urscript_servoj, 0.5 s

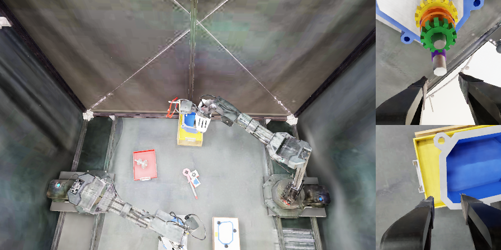R joints -36 20 -22 10 74 -29, 285 -24 219, 6 35 -94, 99 -17 1, 24. L joints -22 25 -8 -13 82 -60, -218 86 123, -16 20 -97, -77 -63 0, 29. Camera -167 16 1135, 44 0 -90, 2 -100 1
servoj([-0.6343, 0.3426, -0.3886, 0.1665, 1.2936, -0.5002]) # right
rq_move(173) # right
servoj([-0.3921, 0.4287, -0.1474, -0.2207, 1.4370, -1.0530]) # left
rq_move(154) # left

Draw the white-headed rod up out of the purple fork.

rq_move(172) # right
servoj([-0.3869, 0.4448, -0.0978, -0.2311, 1.3779, -1.0331]) # left
rq_move(157) # left
